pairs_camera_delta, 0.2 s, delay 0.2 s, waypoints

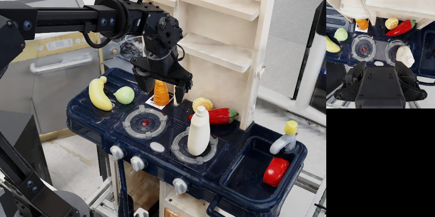R 2 -32 673, 10 52 85, 91 30 -30, 51. Camera 550, 0 -76 -65

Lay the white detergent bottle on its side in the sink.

position x=+47 y=+22 z=-22 rotation rx=+4.3 ry=+2.5 rz=-2.8
